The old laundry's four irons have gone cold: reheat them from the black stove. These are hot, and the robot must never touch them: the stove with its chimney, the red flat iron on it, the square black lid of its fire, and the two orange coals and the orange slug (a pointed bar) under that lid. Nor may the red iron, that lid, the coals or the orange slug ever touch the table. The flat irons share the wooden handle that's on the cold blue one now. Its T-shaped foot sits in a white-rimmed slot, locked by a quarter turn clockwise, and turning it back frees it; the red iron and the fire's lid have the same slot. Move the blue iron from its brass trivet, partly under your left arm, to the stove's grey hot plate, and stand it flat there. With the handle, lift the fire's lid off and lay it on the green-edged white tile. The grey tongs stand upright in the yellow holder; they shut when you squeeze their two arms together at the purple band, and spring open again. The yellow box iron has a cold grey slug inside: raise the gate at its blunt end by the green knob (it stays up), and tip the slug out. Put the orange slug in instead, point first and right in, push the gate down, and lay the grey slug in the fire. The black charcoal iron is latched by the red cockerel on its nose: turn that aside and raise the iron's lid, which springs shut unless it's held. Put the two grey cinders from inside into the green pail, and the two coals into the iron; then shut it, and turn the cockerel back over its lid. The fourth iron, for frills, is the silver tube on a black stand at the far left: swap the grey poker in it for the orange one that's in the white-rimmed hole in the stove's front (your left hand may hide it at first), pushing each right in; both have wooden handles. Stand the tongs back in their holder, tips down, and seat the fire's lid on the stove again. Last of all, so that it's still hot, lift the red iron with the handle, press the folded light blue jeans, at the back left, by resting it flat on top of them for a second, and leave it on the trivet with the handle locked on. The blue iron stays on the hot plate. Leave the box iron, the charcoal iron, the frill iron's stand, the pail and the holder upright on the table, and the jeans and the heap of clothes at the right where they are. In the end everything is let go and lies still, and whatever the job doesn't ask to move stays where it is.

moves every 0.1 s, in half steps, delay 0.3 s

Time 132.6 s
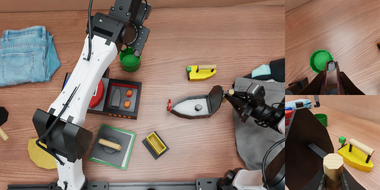C570 R569691319425523562564499577018 L492665361520584551592502460020

L482522527501488498500
L485532519500490500500
L489538512498492499500
L491538506497492500500
L490530503497492500500
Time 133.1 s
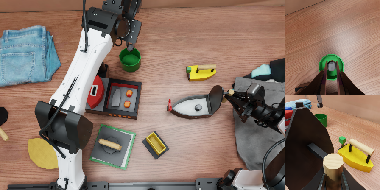C570 R569691319425523562564499577018 L488668366517584552594503465020

L491520506500494500500
L491520506500494500500
L492520504500494500500
L492520504500494500500
L492516504501494498500
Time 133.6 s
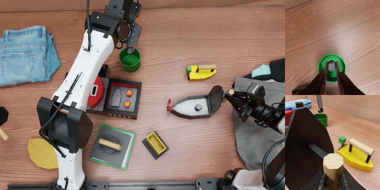C570 R569691319425523562564499577018 L487674367516585550594503466020

L492508504501494498500
L490502503501494498500
L492498504501494498500
L492498504501494498500
L492498504501494498500
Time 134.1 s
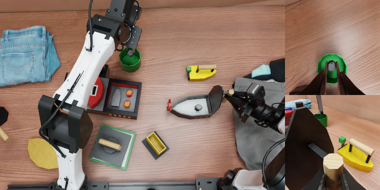C570 R569691319425523562564499577018 L487678367516585550594503466020

L493498502503494500500
L496498502
L496496499
L498490499
L498490499
L501490498
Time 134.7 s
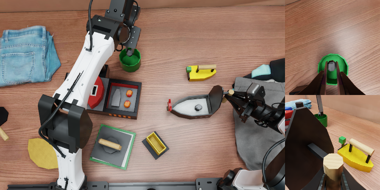C570 R569691319425523562564499577018 L486678367515585550595502468020

L501490498
L501490498
L510510500497502500500
L522528501494504501500
L522546504492504501500
L520564507490504503500
L518580513486504505500
L516592509484504505500
L515574506486504505500
L515548504490504503500
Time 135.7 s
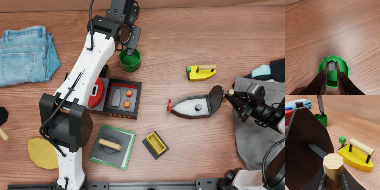C570 R569691319425523562564499577018 L487682369514586550595503469020

L514530501494504501514
L514528501494504501506
L513528500494504501500
L513528500494504501500
L513526500
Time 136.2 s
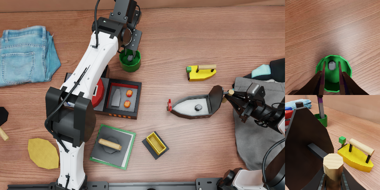C570 R569691319425523562564499577018 L487687370513588547595503469028

L513516500
L510504500
L507496500
L503494502
L500472500506500499500
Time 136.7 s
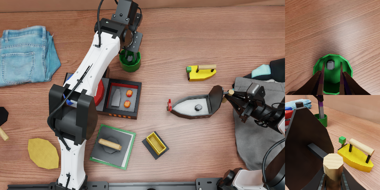C570 R569691319425523562564500577018 L487692369512589544595503468027

L500450497510500497500
L498416493516500495500
L495384486520500493500
L491350478527500491500
L491334473530500490500
L503346467520504490500
L515370461506508489500
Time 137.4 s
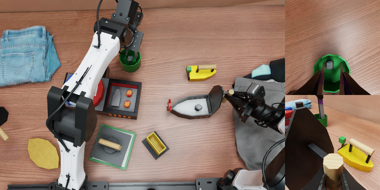C570 R569691319425523562564500577018 L488686369513587547595503468027

L541412453503514490500
L563448450504518491500
L573478437501520496500
L547480448500514497500
L542474449501512496500
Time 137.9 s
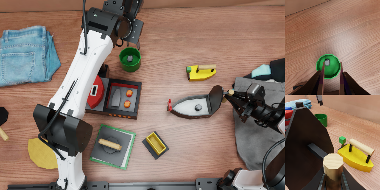C570 R569691319425523562564500577018 L491664363519583553593501464027

L542472444502514497500
L552474434502516497500
L541474446502512497500
L540476447502512497500
L541478446501512496500
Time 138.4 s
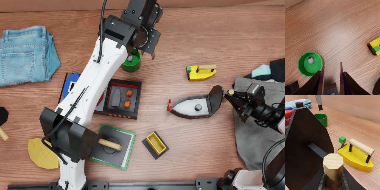C570 R569691319425523562564500577018 L504665355525584548588500453027

L550480437500514497500
L536478449501510496500
L536478449501510496500
L538478443501510496500
L548478436500512497500
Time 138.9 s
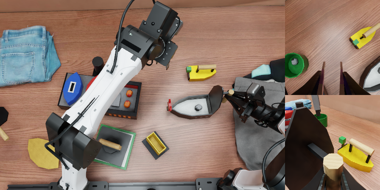C570 R569691319425523562564500577018 L516665345531584545582500443027

L537478448500510497500
L533478453500508497500
L537476451501510496500
L548476446501512496500
L538476456502508497500
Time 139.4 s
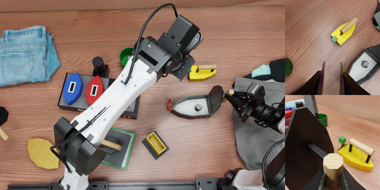C570 R569691319425523562564500577018 L528665335535585540575500434027

L539476459501508496500
L543484457498508499500
L556488450498512499500
L543498463497508500500
L539514465497508500500
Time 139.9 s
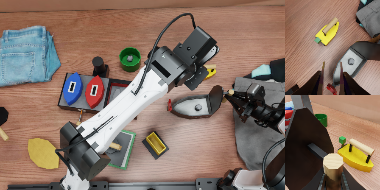C570 R569691319425523562564500577018 L537663326539584537569500428027

L541522463497508500500
L532518471497506500500
L524544475495504504500
L511560488
L500566493496498505500
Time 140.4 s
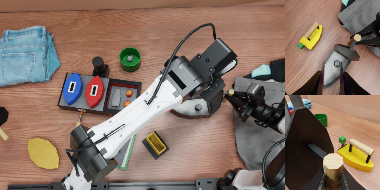C570 R569691319425523562564500577018 L548663317544584533561499421027

L492560491495498506500
L489540492
L488526493
L488518493
L488508493
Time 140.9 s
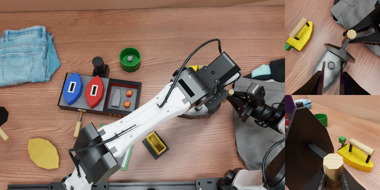C570 R569691319425523562564500577018 L552675315543585531559499419027

L488502493
L488500493
L488500493
L488496493
L486490492
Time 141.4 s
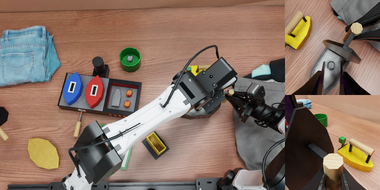C570 R569691319425523562564500577018 L552681315542586530559499419027

L488482493
L488478493
L489476494502498494500
L489476494
L491476496
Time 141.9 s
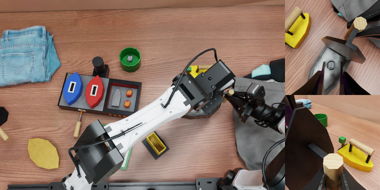C570 R569691319425523562564500577018 L552684315542586529559499419027

L494484498
L496496499
L497506500
L497506500
hold
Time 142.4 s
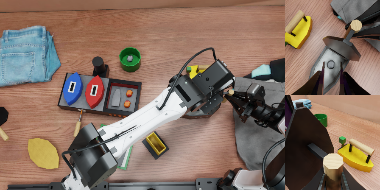C570 R569691319425523562564500577018 L551680314544584531560499420027

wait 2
L498506509499498502500
L496512515
L499522514498498503500
L503532512496498505500
L502540514497498508500
L502546514497498508500
L505550514494498508500
L503554512494498508500
